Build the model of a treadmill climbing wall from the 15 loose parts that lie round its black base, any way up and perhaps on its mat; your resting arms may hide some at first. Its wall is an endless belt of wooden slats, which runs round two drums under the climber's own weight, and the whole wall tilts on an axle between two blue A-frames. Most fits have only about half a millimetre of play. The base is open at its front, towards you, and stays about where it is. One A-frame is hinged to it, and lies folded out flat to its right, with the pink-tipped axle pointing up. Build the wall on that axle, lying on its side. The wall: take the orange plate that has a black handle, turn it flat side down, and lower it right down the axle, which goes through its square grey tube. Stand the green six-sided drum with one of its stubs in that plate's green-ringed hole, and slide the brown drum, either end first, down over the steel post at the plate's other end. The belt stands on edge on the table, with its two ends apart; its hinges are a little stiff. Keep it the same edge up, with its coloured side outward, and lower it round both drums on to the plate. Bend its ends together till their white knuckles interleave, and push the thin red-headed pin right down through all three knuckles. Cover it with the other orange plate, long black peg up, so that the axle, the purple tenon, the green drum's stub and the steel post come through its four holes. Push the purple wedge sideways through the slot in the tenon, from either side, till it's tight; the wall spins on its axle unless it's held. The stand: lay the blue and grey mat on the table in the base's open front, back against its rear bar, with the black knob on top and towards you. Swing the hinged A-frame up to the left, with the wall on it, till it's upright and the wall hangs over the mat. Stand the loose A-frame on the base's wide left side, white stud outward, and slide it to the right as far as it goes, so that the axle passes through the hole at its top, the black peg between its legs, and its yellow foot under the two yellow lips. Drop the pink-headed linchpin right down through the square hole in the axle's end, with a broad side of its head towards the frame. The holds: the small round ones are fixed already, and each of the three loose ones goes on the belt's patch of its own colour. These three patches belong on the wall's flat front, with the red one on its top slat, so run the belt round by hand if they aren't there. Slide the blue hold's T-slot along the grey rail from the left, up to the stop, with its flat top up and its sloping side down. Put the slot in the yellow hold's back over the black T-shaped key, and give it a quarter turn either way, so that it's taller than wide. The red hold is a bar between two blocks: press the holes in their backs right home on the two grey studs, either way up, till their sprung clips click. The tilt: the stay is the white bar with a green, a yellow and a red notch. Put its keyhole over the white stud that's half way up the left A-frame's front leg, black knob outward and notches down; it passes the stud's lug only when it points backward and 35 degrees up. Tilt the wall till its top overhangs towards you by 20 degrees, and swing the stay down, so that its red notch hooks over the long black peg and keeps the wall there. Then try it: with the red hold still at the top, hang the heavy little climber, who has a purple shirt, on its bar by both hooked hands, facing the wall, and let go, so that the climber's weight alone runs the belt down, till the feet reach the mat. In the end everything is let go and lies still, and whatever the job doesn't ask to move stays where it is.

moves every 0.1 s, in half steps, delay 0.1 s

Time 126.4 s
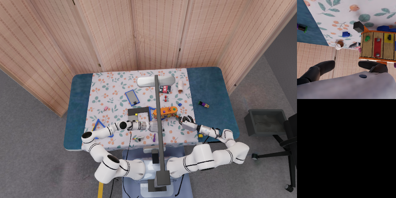C563 R565809370493550586402511485044e620748290 L512813349500600500599500488032e411749311

L476544451
L486528467
L492524473
L497524473
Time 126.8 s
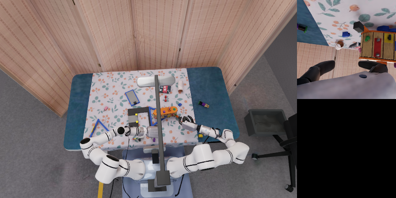C563 R565809370493550586402511485044e620748290 L508821341499600500599501487032e409754303

L497524473
L499516479
L498514484
L500510487
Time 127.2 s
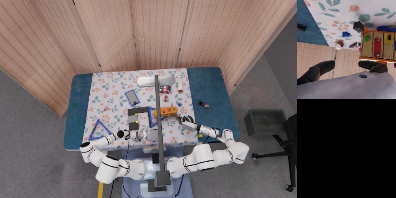C563 R565809370493550586402511485044e620748290 L507825337499600500599501487032e409757299

L500510489
L499510490
L499510490
L498508488
